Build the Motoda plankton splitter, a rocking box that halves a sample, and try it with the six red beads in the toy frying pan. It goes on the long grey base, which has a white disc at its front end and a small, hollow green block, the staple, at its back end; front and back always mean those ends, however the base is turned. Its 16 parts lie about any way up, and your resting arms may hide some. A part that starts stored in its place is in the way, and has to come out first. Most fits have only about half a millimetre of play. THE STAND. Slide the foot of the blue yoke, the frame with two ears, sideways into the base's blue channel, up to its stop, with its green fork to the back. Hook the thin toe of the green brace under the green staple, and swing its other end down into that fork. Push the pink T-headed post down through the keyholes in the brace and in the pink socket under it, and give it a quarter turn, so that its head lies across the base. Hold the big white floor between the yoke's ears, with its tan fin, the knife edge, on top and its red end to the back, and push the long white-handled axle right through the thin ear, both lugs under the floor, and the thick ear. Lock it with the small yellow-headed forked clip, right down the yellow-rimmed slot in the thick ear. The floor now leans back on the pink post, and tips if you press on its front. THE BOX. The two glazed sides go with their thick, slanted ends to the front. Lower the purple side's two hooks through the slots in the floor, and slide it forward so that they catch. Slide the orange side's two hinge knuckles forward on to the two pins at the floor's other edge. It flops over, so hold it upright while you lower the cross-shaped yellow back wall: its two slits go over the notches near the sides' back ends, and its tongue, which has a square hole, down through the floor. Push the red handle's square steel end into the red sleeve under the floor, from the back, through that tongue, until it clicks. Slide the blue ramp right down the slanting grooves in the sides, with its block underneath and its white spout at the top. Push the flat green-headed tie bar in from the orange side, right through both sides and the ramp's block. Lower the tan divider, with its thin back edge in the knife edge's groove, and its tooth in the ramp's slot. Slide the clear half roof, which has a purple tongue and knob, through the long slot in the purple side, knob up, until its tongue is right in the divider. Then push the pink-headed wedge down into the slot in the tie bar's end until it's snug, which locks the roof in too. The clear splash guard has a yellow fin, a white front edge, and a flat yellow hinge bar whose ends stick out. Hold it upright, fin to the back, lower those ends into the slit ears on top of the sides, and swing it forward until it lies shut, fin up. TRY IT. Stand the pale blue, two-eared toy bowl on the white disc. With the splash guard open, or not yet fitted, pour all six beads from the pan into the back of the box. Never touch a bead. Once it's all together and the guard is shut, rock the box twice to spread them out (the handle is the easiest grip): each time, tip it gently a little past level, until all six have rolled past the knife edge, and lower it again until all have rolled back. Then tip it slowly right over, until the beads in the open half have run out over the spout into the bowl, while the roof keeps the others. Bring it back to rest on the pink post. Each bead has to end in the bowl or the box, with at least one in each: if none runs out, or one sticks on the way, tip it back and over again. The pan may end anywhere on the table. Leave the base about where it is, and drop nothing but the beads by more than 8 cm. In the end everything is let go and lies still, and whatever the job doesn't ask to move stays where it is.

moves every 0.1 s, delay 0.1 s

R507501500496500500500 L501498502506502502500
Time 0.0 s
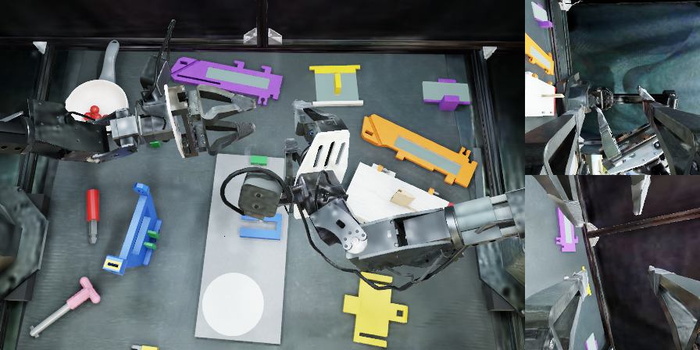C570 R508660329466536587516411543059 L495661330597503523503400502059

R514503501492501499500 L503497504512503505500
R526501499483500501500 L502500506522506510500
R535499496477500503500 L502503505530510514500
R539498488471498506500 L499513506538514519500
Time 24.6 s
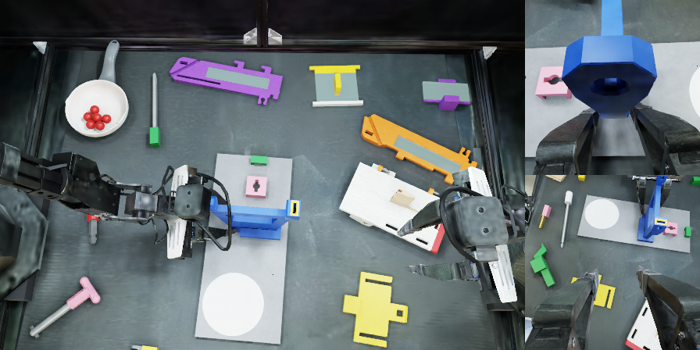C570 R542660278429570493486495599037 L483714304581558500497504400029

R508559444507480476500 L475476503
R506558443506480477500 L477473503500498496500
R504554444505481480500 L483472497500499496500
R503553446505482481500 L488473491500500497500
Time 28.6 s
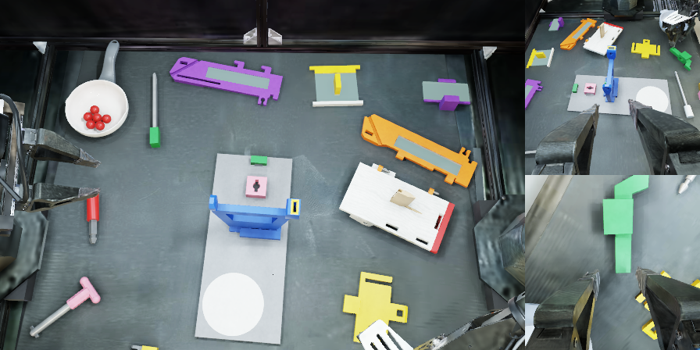C570 R540710241478596485444500583036 L447644300587549506507501400029

R495521500
R496520499
R498513499
R500508500
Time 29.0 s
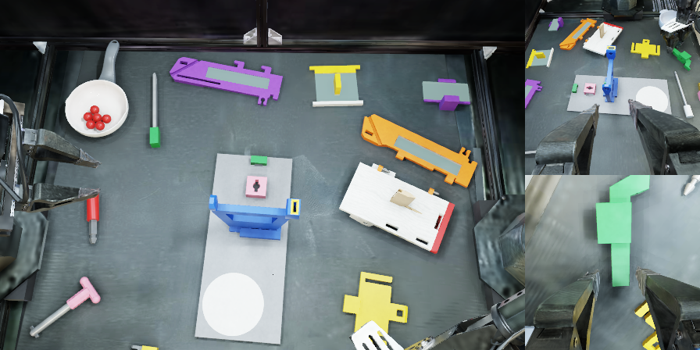C570 R539715241478597486444500583036 L447644300587549506506501400029

R501506501
R501505501
R500504500
R501504501
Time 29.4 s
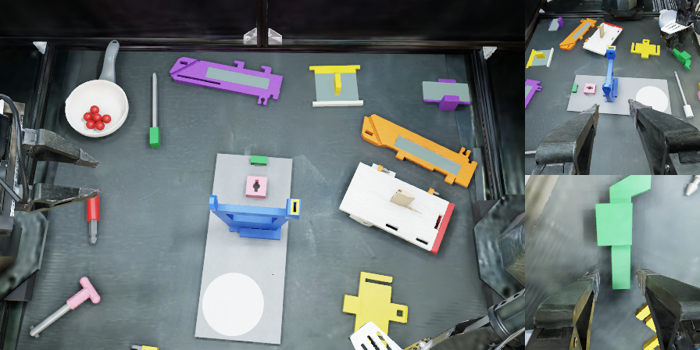C570 R538716241478597486444500583036 L447644300587549506506501400029

R500502500
hold
hold
R500500500500500500465
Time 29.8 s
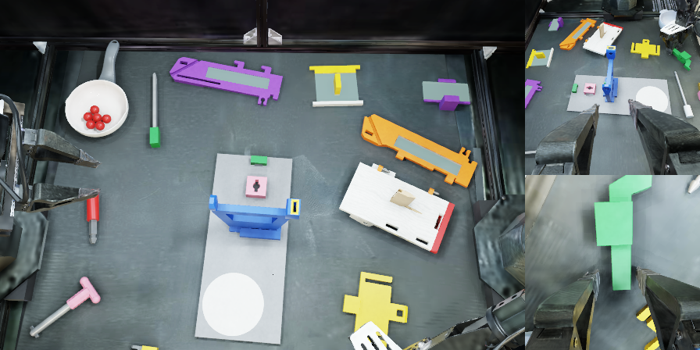C570 R539717241479597486445500583036 L447644300587549506506501400029

R500500500500500500465
R500500500500500500479
R500500500500500500483
R500500500500500500483
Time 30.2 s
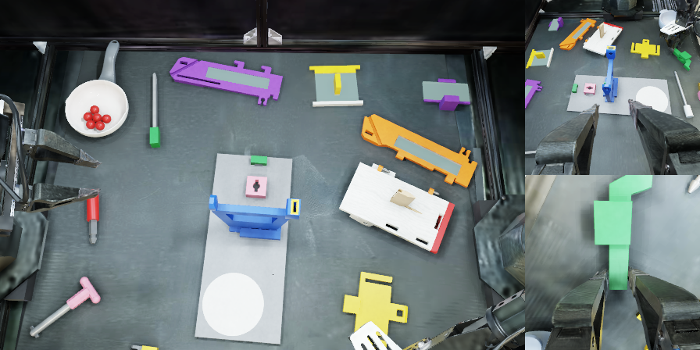C570 R539717241479597486445500583018 L447644300587549506506501400029

R500500500500500500483
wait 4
R500498499
R501496498499499500490
R501488499
R501479499
R496462501497507502490 L507500499502503500500
R493451504494514502490 L515500497505506500500
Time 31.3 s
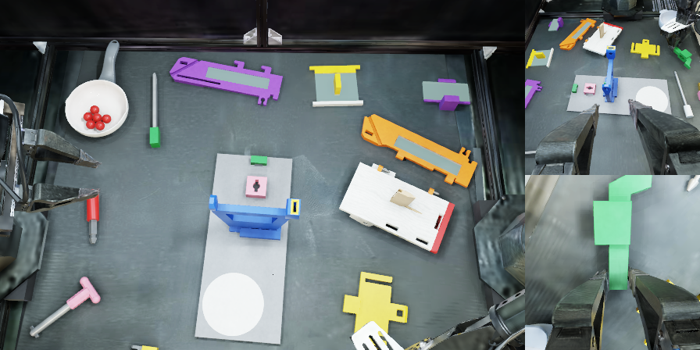C570 R539714241480597486446501584018 L448644299587549506505502400029

R487444509487528503490 L531501495510512501500
R483443513482539503490 L542502494513516502500
R483449518479546503490 L555503493516520503514
R486457521478546502490 L563502491517522503514
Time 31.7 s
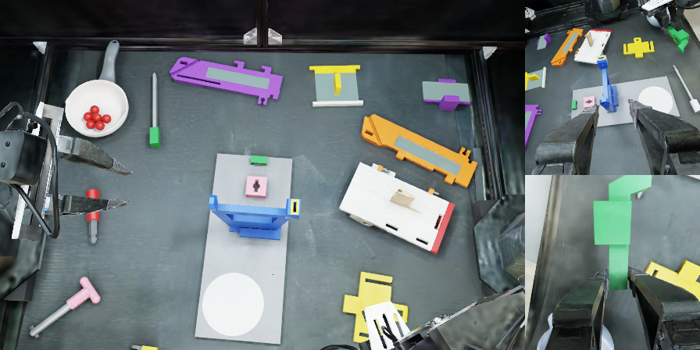C570 R535697244472594481481514597018 L459645296586550497486517402032

R486459522476545502490 L568503489518523503508
R487461523475545502490 L570503487518524502500
R488461524474544502490 L571504486518525502500
R489462524473543502490 L571506485517525503500
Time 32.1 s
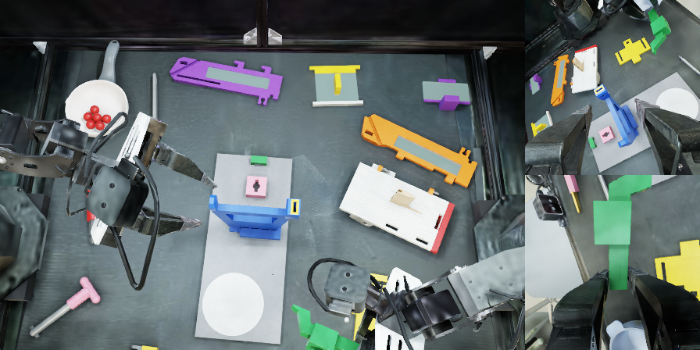C570 R529682251456586476537542583018 L484648292581557484456540419042

R492464526471542502490 L567507485516522503500
R495466527470541502490 L564508483515521502500
R499469527471539502490 L554510484511516501500
R501472526471536502490 L545510486508512500500
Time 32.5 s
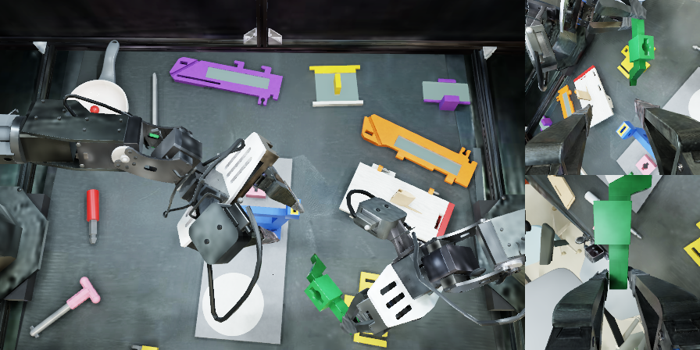C570 R525669260440576475569565532018 L508654287572564475435552444042

R502478522475529502490 L529506490504506499500
R503483520479524502490 L518503493501503499500
R503490514485516501490 L508496496
R503493509490511501490 L503491499
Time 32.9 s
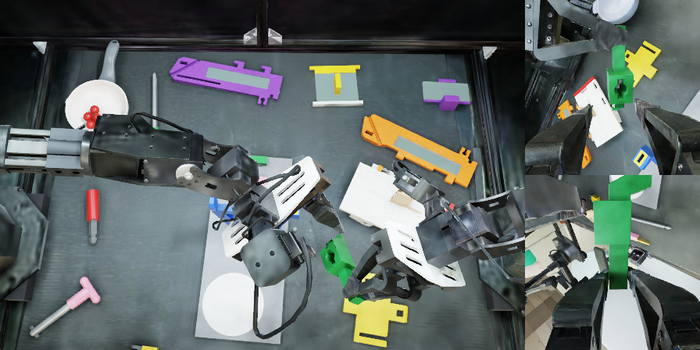C570 R525660267429566477570570484018 L519661283569567473430553453042

R503499505495506500490 L499487499
R502502502 L498487499
R502504502 L498487499
R502505501 L498487499
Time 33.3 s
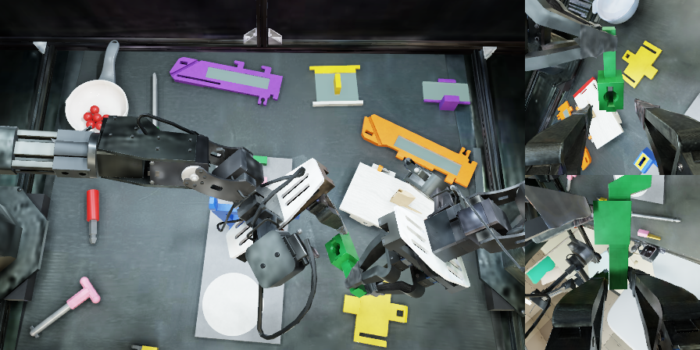C570 R525658269426564478568569473018 L520661283569567473430553453042

R501504501 L498487499
R501504501 L498488500
R501503501 L498491500
R501503501 L499495500
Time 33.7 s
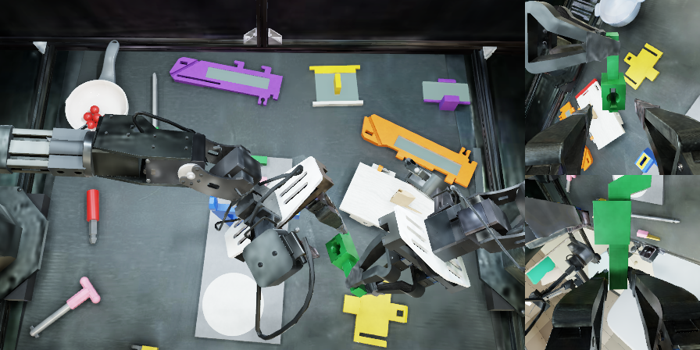C570 R525658269427564478568568473018 L519659283570566472430554452042

L500498500
hold
hold
hold
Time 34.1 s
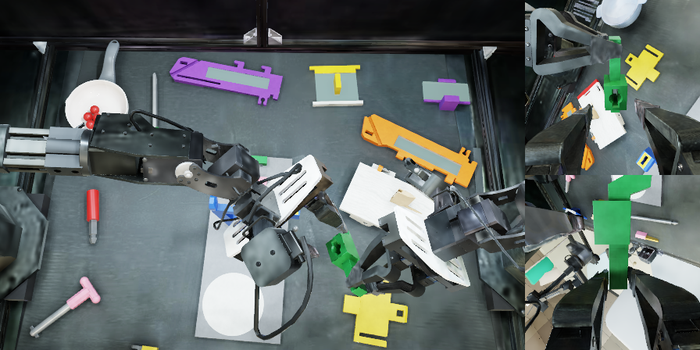C570 R525659269427565478568569474018 L519658283570566472431554452042

hold
L504506500501500500500
L508511500502500500500
L512516498
L514520496
L513520495
L513519495
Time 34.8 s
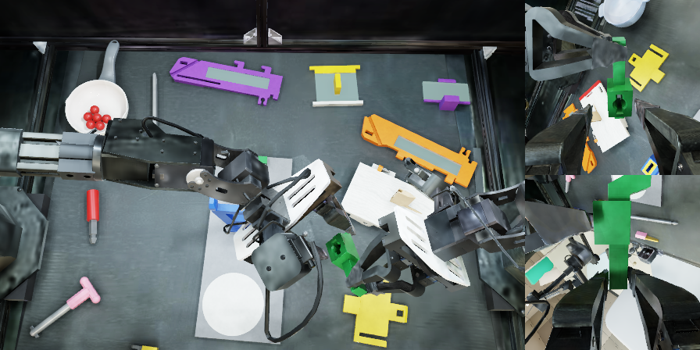C570 R525659269427565478568569474018 L523661282571565473431555453042

L509514497
L504511498
L502508499
L502507499
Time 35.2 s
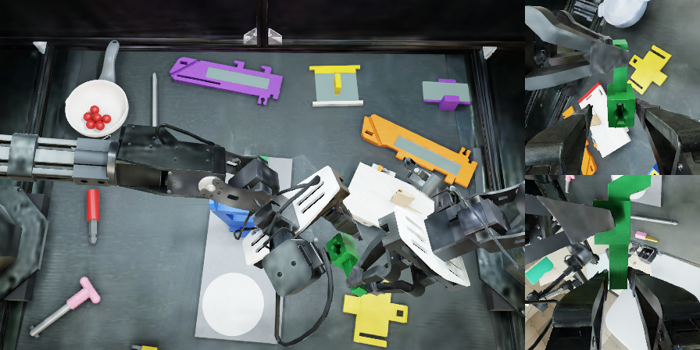C570 R525659269427565478568569474018 L525663282571565473431556453042

L501508499
L501508499
L501505499
L501503499
hold
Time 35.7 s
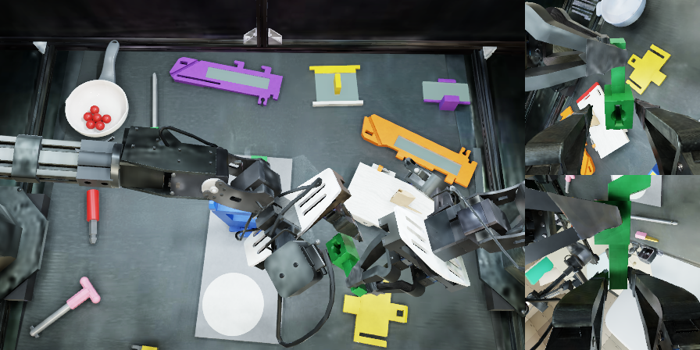C570 R525659269427565478568569474018 L525664282570566473431555453042

hold
hold
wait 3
L500500501501500500460
L500499501501500500460
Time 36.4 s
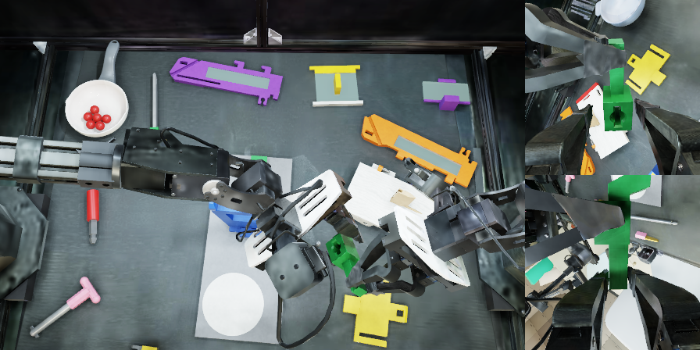C570 R525659269427565478568568474018 L525665281570566473430555454035

L500500500500500500472
L500499501500500500475
L500499501500500500475
L500499501500500500475
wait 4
R499499500500500501518
R499499500500500501518
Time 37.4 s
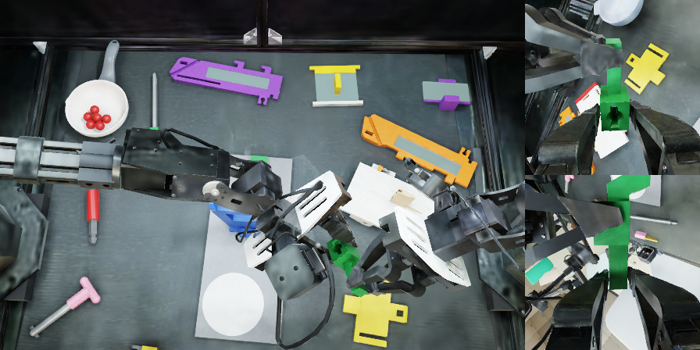C570 R525659269427565478568568474018 L525665281570567474430555454026

R500500500500500500515
hold
R501501499
R501501499
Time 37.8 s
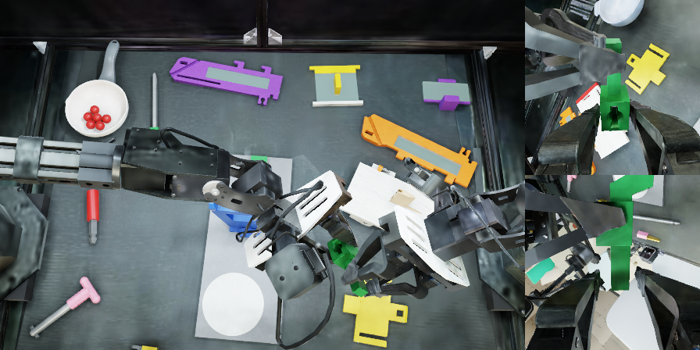C570 R525659269426564478568569474034 L525665281570567473430555454026

hold
hold
hold
R499496500500499501500
R497492500
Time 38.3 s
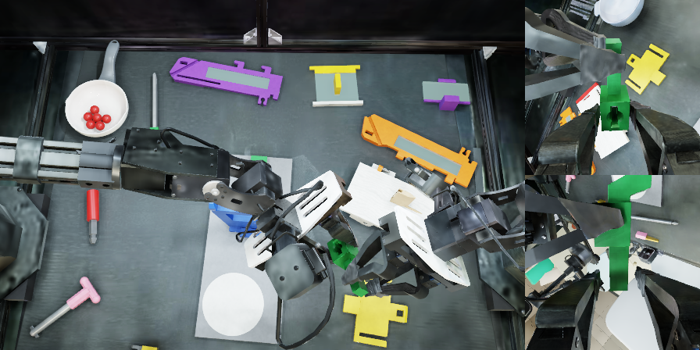C570 R525659269427565478568569474034 L525665281570567473430555454026

R503488502
R509484504
R517477508502500502500 L496496511499501502490
R521471510503499503500 L491492521498503505490
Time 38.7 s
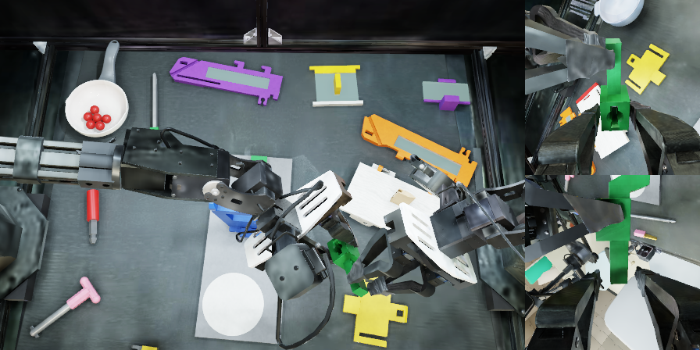C570 R528656270427565478569568475034 L525665281569567473430555455026

R524469516512495505500 L482485534497508510490
R525471522522490506500 L476478542497512513490
R520476524530486507500 L468484547497517517490
R514481524533485507500 L463495550496520520490
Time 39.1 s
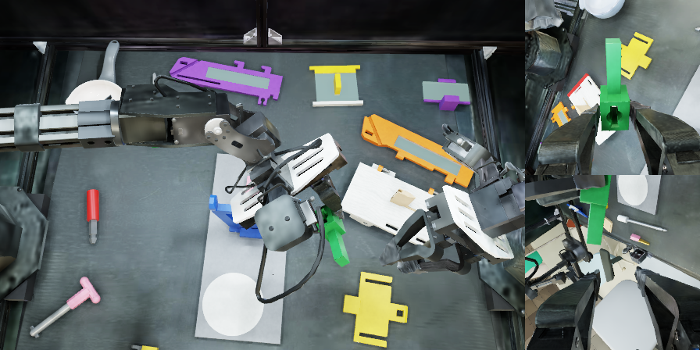C570 R536648275426565483567574494034 L519660292557574464419544462026

R509485522536483507500 L461518551496521521490
R507487520538480508500 L460534552497521522490
R505493523541480507500 L463549546497520520490
R504500527542481507500 L466556541497518518490
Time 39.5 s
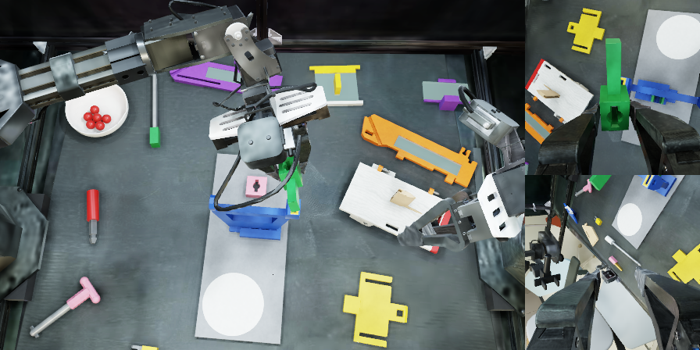C570 R540644283424565495557570543034 L506666310526583451404522484026

R502501527543480507500 L470563533496515516490
R501500526544479507500 L473565527497513515490
R500499523540481507500 L481556519498510510490
R500500519537482506500 L489548513499507506490
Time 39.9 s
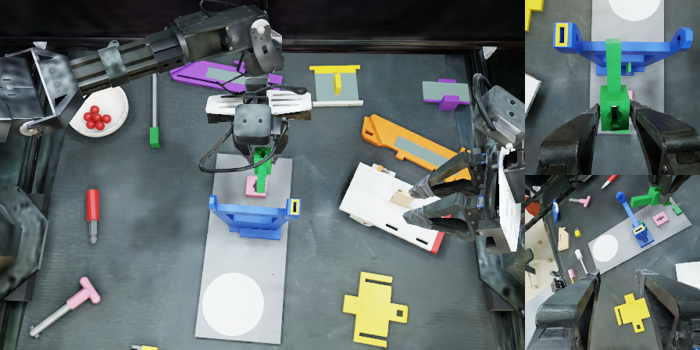C570 R540643292418557506533538586034 L496688322502584446400504502026

R499501515529485505500 L495534502502505503490
R499502512523488504500 L498527493505503503490
R499503509514493503500 L497516490504502502490
R499503505509496502500 L497509489502503502490
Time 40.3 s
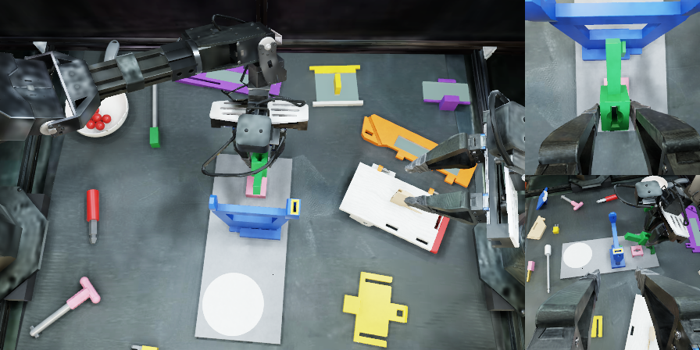C570 R540643298414549510514504599034 L495699324498586449400501505026

R499502502504498501500 L496503493
R499502500 L496500496
R500502500 L496499497
R500503500 L496500497
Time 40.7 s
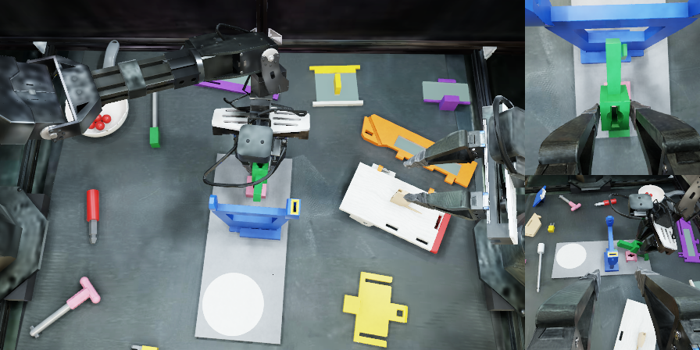C570 R540642299413548510511498599034 L495701323497587451400500507026

R499503500 L497500497
R500502500 L498499498
L499499498
hold
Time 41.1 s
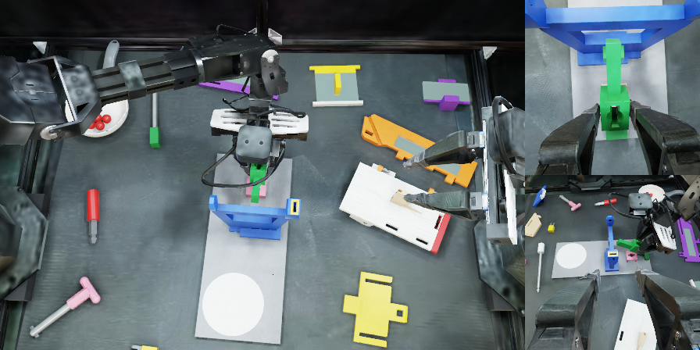C570 R540643299413548510511498599034 L495701322495587450400499507026

hold
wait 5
L500501500502499499490
L500503500504499499490
L500505500505499498490
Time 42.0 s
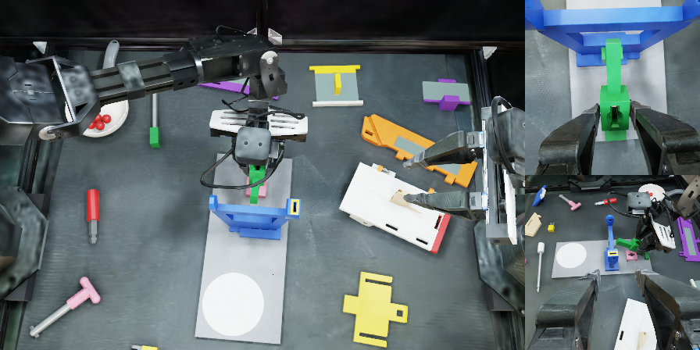C570 R540643299413548510511498599034 L494701322496587451400499507026

L500506499505499498490
L499507500506499499490
L500507501507499499490
L500508500507500500490
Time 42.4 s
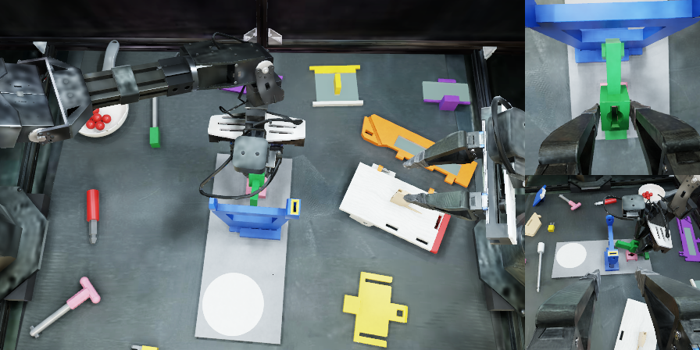C570 R540643299413548510511499599034 L494703322498590457400501507026

L501508500507499500490
L500505500504499500490
L500502500
hold
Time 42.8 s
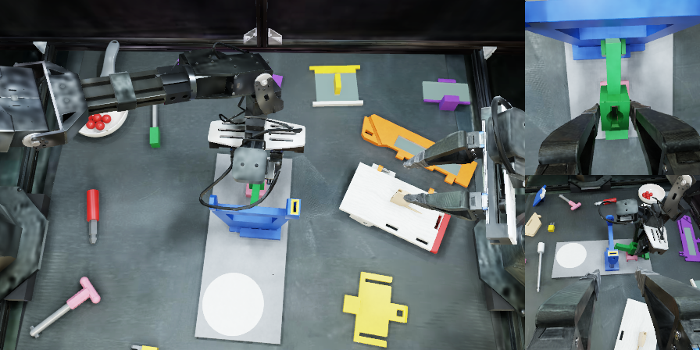C570 R540643299413548510511499599034 L494705322498593463400501507026

hold
hold
L500501501
L500502501501499501490
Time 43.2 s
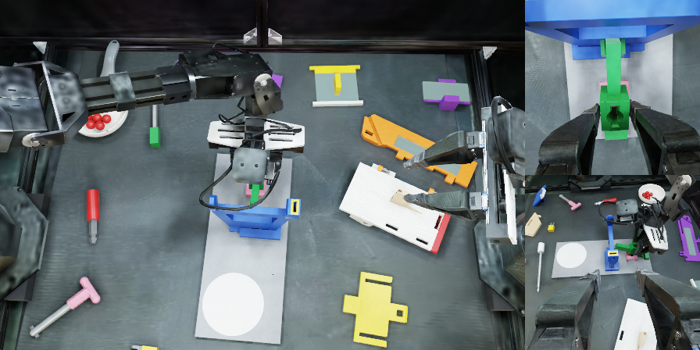C570 R540643299413548510511499599034 L494705322498593463400501507026

hold
hold
hold
hold
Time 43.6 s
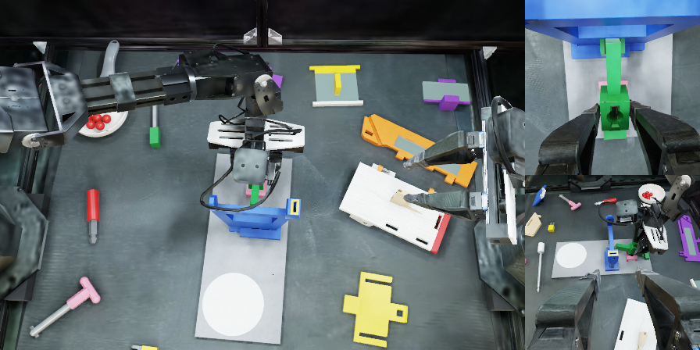C570 R540643299413548510511499599034 L494705322498593464400500506026

hold
L500501502502500500490
L501502503504500499490
L501502501506500499490
L500502500507500499490
L500501499508501499490
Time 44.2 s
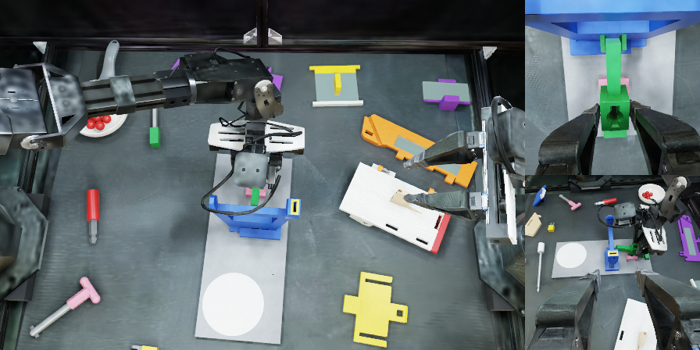C570 R540643299413548510511499599034 L494707323498595468400500506026

L500501500508501499490
L500500501506500499490
L500499501503500499490
L500498502
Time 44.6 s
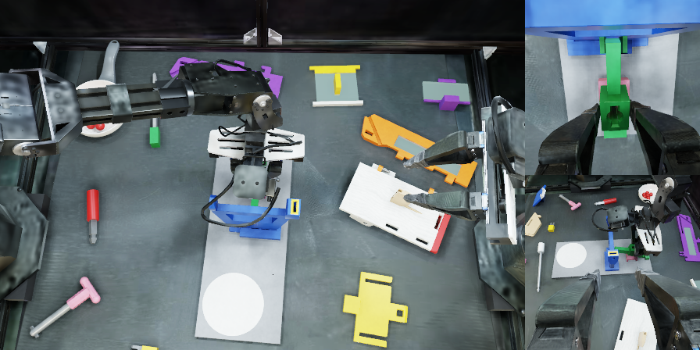C570 R540643299413548510511499599034 L494708322498597475400500506026

L500498502
L500498502
L500498502
L500498502
L500498502
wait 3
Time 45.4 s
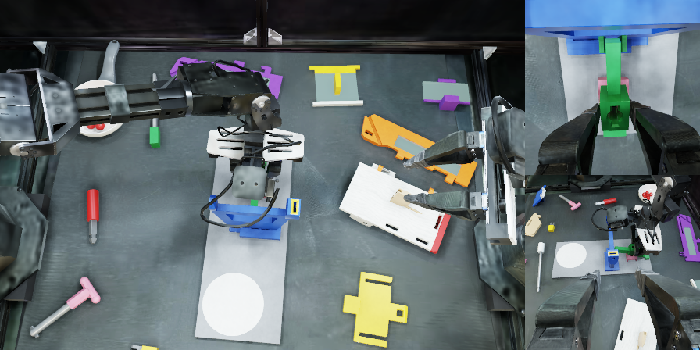C570 R540643299413548510511499599034 L494707322499597476400500506026

L500500500503500500490
L501501499505500500490
L501501500507500499490
L501502500507500499490
L500503499508500499490
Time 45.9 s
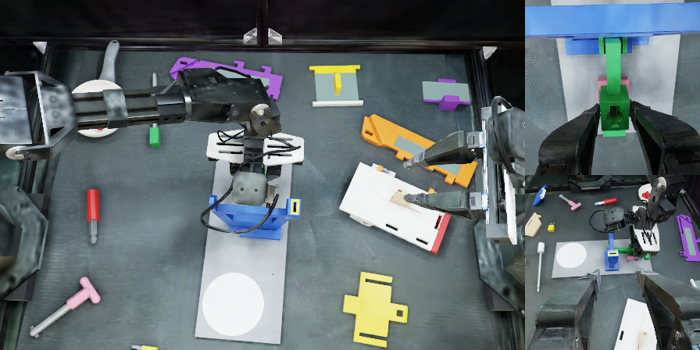C570 R540643299413548510511499599034 L494708322499598481400500506026

L500503499509500500490
L501503500510500499490
L501505499511500499490
L501505499510500499490
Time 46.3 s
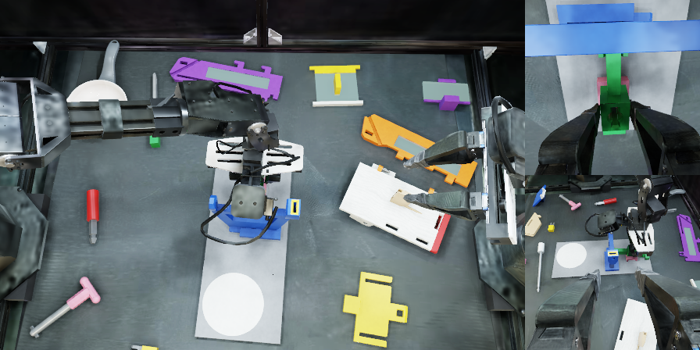C570 R540643299413548510511499599034 L494709322499600492400500506026

L501506498508500500490
L500506497505500500490
L499506496
L499505496501500501490
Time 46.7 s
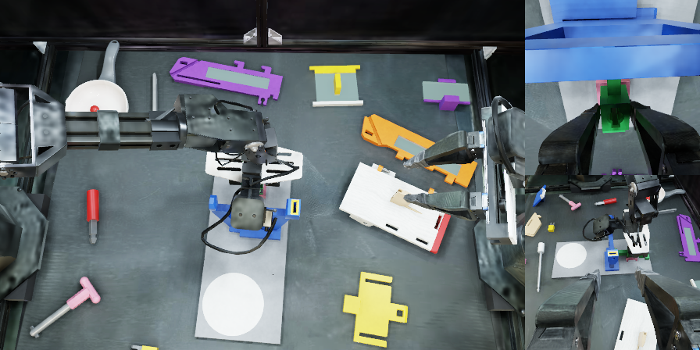C570 R540643299413548510511499599034 L494710322500600501400500506026

L499504496
L500503497
L501501498
L501501499
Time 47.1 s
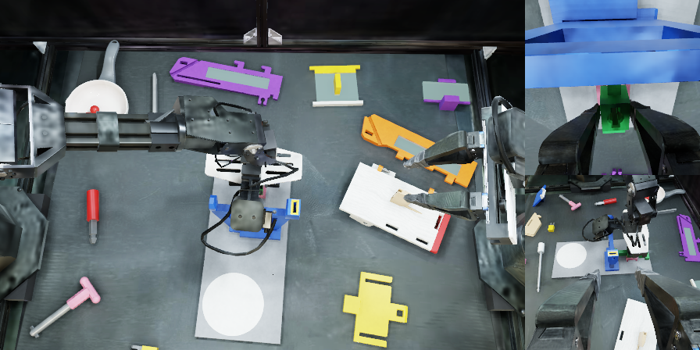C570 R540643299413548510511499599034 L494710322500600502400500506026

L501502499
L502502499
L501503499
L501502499
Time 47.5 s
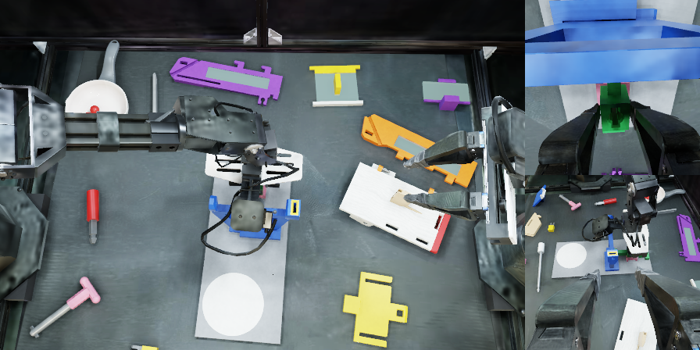C570 R540643299413548510511499599034 L494710322500600501400500506026

L501503499
L501503499
L500503499
L500502499
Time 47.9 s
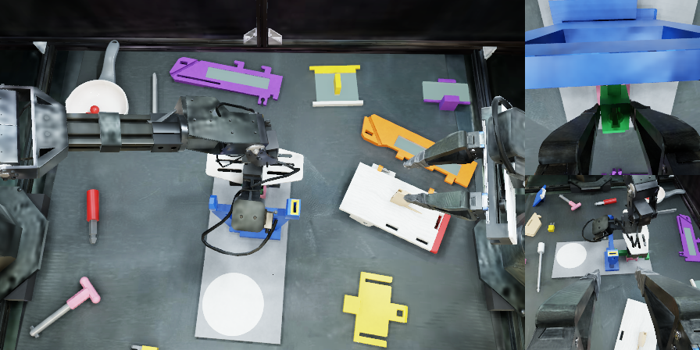C570 R540643299413548510511499599034 L494710322499600502400499506026

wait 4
L500501499500500499518
L500501499500500499518
L500501500500500499515
L496501501
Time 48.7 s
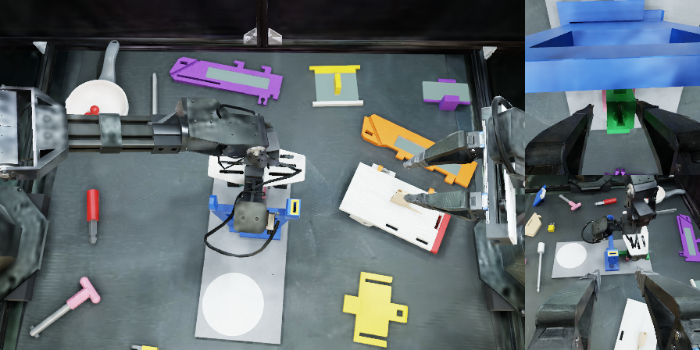C570 R540643299413548510511499599034 L495710322501600502400501506041

L495500501
L496499502
L498499502
L499498502
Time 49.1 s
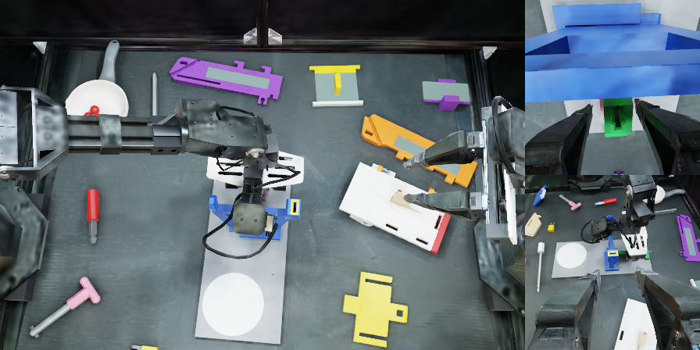C570 R540643299413548510511499599034 L494711321500600502400500506042

L500498501
L504494502
L507490502500500498500
L507483503
L506477502
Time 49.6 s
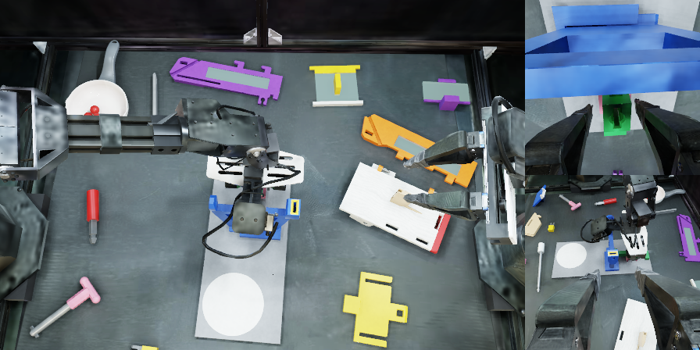C570 R540643299413548510511499599034 L494710321499600501400499506042

L505466502
L504459501
L502449494500503497500
L500441487500504497500
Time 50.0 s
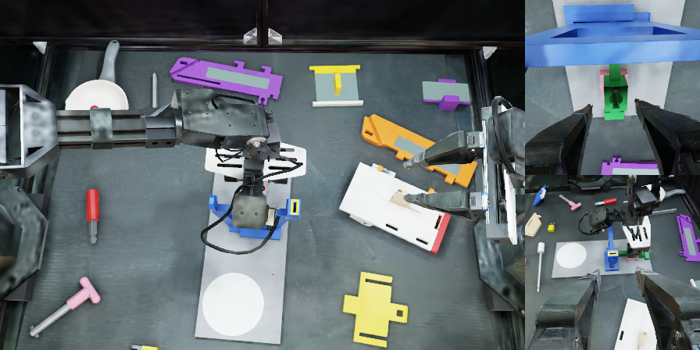C570 R540643299413548510511499599034 L494700321499600501400499506042

L494436473500508498500
L490435458500511498500
L479444447500514499500
L470454442499515501500
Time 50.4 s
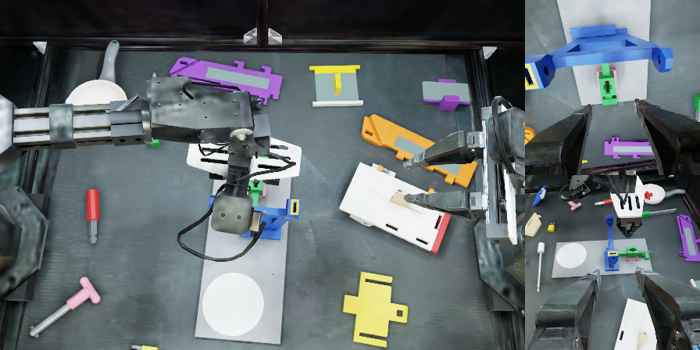C570 R540643299413548510511499599034 L490680312500600501401500514042

L463463442499515501493
L458469442500516501493
L453476444500517500495
L449483446500518500500
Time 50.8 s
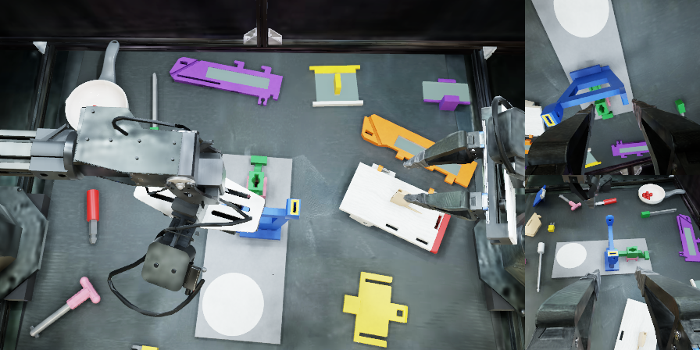C570 R540643299413548510511499599034 L477667292500600500405500532036

L445495451500519500500
L441503455500519500500
L438515463500519500500
L436524468500519501500
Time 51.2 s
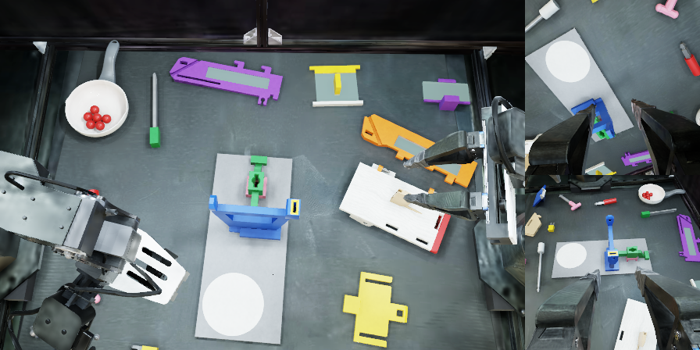C570 R540643299413548510511499599034 L457664275501600500414501552036

L437535477500518502500
L438543482500517502500
L443552490501516502500
L447558494501515502500
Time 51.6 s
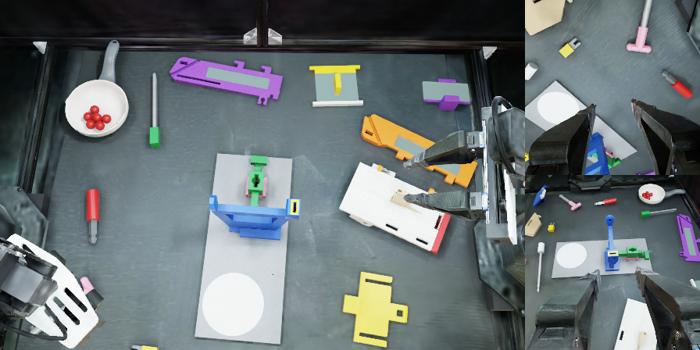C570 R540643299413548510511499599034 L434675268501600499427501568036

L457562499501513502500
L464564501501511502500
L476558502501508501500
L484552502502505502500
